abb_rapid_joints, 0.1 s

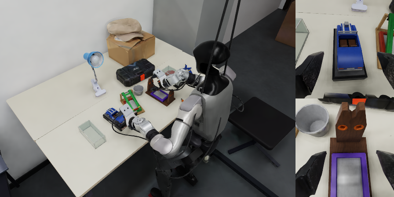R joints -49 -13 28 -3 82 52 -77, 362 -31 59, 70 3 -71, 5 -100 1, 78. L joints 12 62 8 -19 -68 19 10, 308 286 79, 90 -6 -43, -4 -100 5, 82. Camera -321 718 961, 50 -50 -71, -70 -71 0
T_ROB_R: MoveAbsJ [-48.5,-12.6,27.6,-2.7,81.7,51.8,-76.9], vmax, fine, tool0;
T_ROB_R: g_MoveTo 77.6;
T_ROB_L: MoveAbsJ [12.2,62.2,7.9,-19.4,-67.6,18.5,9.5], vmax, fine, tool0;
T_ROB_L: g_MoveTo 82.2;

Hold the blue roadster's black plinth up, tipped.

T_ROB_R: g_MoveTo 77.7;
T_ROB_L: MoveAbsJ [9.9,60.2,4.1,-19.6,-65.3,19.0,14.7], vmax, fine, tool0;
T_ROB_L: g_MoveTo 81.8;
